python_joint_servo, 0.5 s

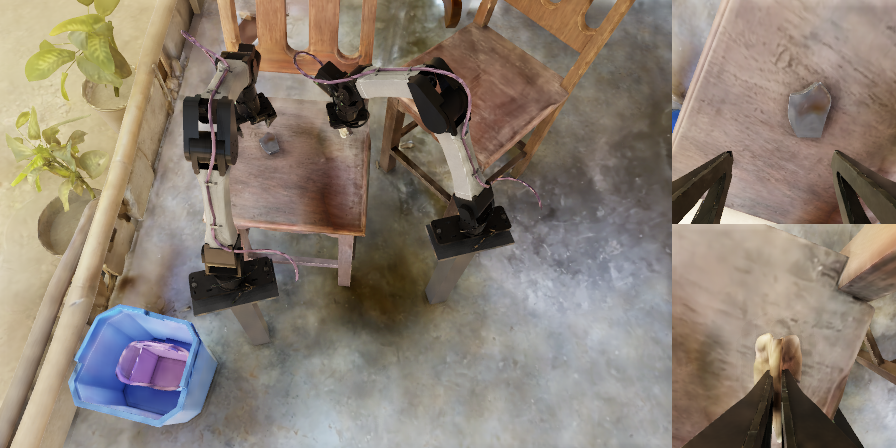R joints 36 122 87 -41 12 35, 387 -71 46, 32 -2 -95, -1 -100 1, 5. L joints -19 118 97 -66 0 -31, 384 182 100, 4 -1 -100, 22 -98 2, 69. Camera -469 160 1166, 44 -11 -89, -23 -97 0
right.servo_j([0.623, 2.122, 1.516, -0.710, 0.204, 0.612])
right.gripper.move(0.005)
left.servo_j([-0.327, 2.063, 1.686, -1.150, 0.002, -0.546])
left.gripper.move(0.069)

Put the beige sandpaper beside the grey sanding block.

right.servo_j([0.639, 2.116, 1.622, -0.778, 0.149, 0.445])
right.gripper.move(0.002)
left.servo_j([-0.172, 1.905, 1.394, -1.065, 0.011, -0.501])
left.gripper.move(0.070)
